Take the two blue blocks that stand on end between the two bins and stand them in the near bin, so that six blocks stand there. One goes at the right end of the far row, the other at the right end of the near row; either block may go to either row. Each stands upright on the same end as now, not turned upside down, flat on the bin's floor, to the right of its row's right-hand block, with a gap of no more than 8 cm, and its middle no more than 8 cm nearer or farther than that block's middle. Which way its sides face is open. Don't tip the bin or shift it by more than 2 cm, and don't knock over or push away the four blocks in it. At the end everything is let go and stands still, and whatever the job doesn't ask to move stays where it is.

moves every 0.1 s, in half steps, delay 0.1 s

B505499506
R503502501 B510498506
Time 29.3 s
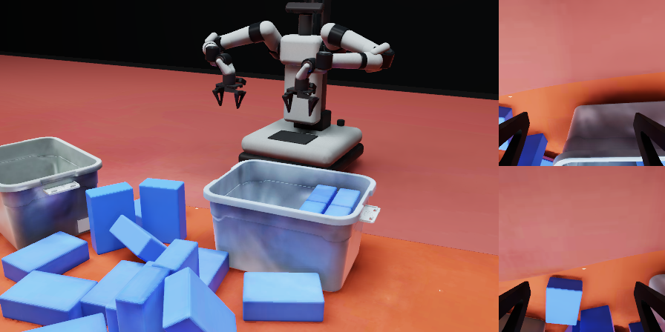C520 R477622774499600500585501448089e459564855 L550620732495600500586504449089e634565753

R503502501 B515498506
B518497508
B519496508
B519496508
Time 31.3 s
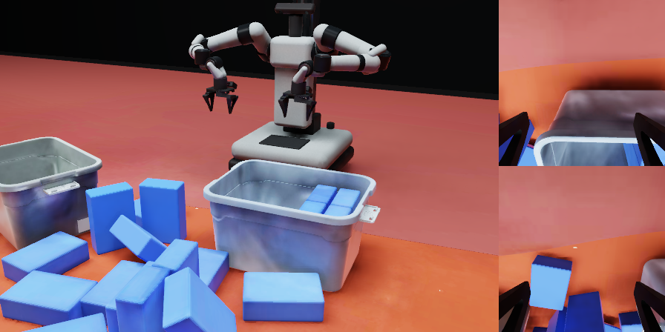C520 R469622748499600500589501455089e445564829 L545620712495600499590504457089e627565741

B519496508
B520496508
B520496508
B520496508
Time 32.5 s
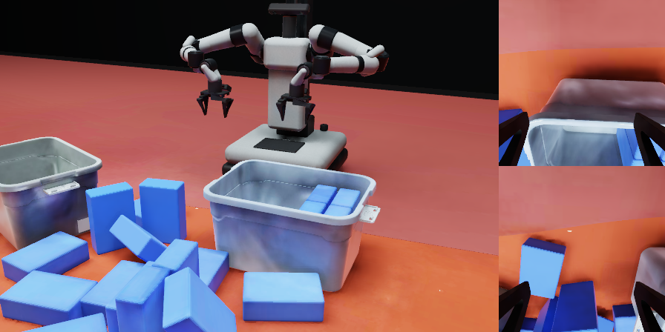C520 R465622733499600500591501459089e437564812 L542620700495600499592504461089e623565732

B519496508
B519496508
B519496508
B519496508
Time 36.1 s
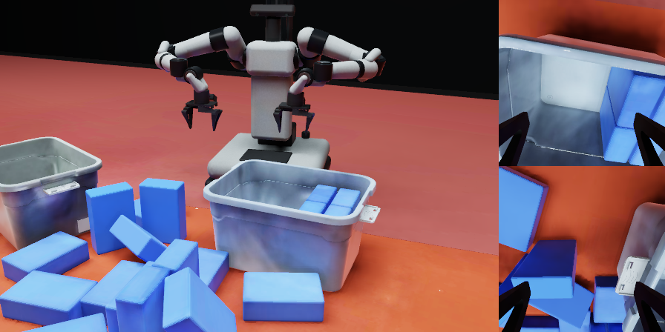C520 R457622682499600499596501473089e417564757 L538620662496600498597504475089e612565706

B519498508
B519498508
B520498508
B520498508
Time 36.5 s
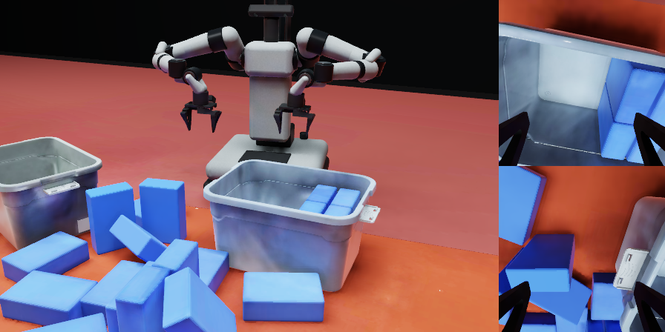C520 R456622677499600499597501475089e415564750 L538620657496600498597504477089e612565703

B520498507
B520498507
B520498508
B519498508
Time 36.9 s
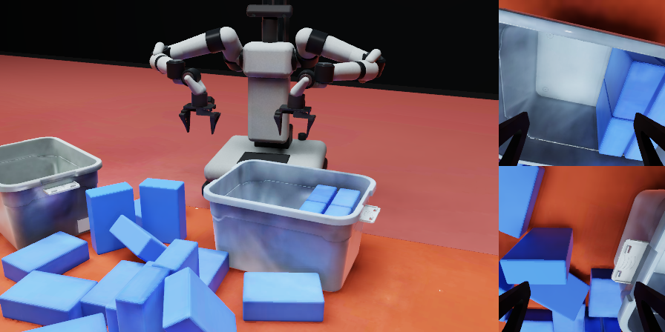C520 R456622671499600499597501476089e414564744 L538620653496600498598504478089e611565700

B519497508
B519497508
B519497508
B520498507
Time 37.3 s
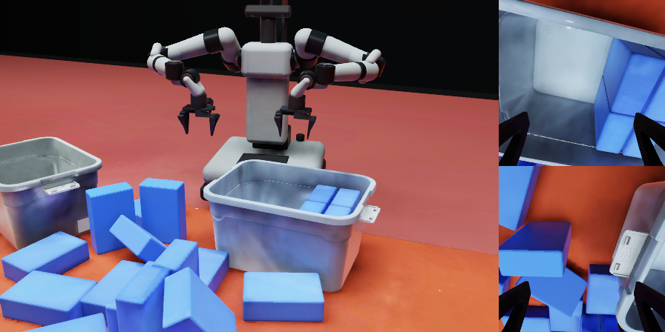C520 R456622665499600499598501478089e412564738 L538620649496600498598504480089e610565697

B520498508
B520498508
B520498508
B520498508
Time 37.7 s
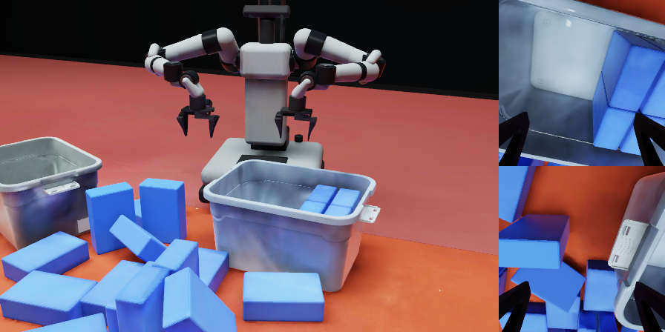C520 R455622660499600499598501479089e411564731 L538620645496600498598504482089e609565694

B520498507
B515499505
B509499503
hold
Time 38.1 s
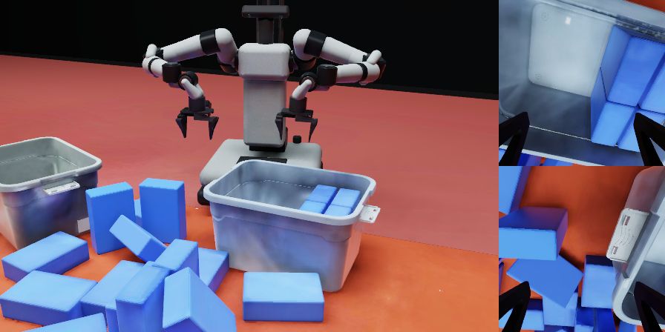C520 R455622655499600499598501481089e410564726 L538620641496600498598504483089e609565691

hold
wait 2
R492508499500508500500 L514498500500496500500
R482514499500518500500 L531498501500492500500
R469522497500530500500 L553496501500488498500
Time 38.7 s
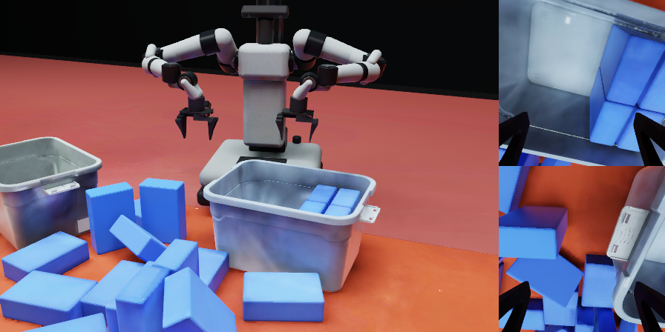C520 R454623654499600499597501476089e410563727 L540619640496600498599504485089e610562693

R465526498500536500500e495472521 L564498505500484498500e523438541
R463528498500540502500e497470521 L570498508502480500500e522430547
R461524496500540502500 L576494505499480496500
R460518491498540502500 L574490504497478496500
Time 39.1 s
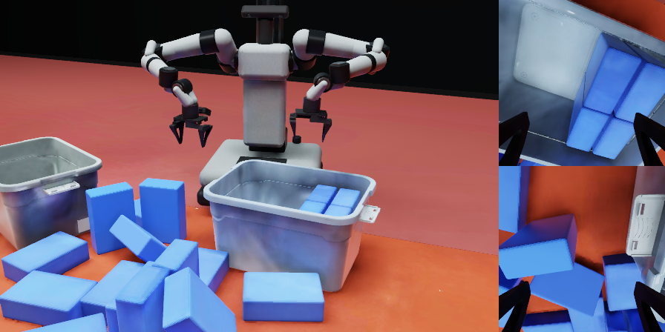C520 R448628654499600500587501452089e409560731 L553620642496600499600504497089e614553700

R465524498500538500500 L570494508500478498500
R470528501500538500500 L573496512499478496500
R472530503500538500500 L571498514499478496500
R474530502502540500500 L570498521502478498500
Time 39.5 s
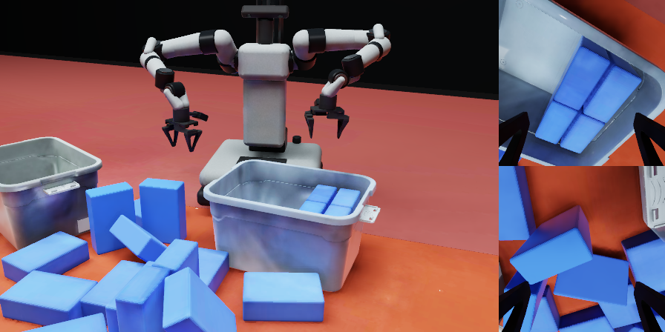C520 R441632652499600499571500430089e408558734 L566618643497600497599503512089e615542709

R474528500502540500500 L571500523502476498500
R476528502500538500500 L569498523502476498500
R478528504500538498500 L569498525501476496500
R478530504502538498500 L565496526500476498500
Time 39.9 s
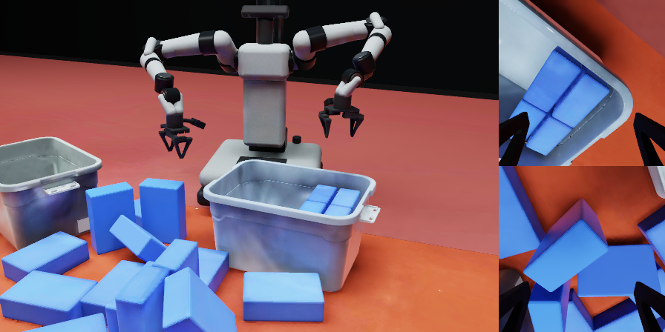C520 R435637652498600499550500413089e408558735 L578619649498600499596503528089e614532717

R478530502502538500500 L567494527499476496500
R478532502502540500500 L568494529499476496500
R480532501502540498500 L566494529500476498500
R482536501501538496500 L564496532500478498500
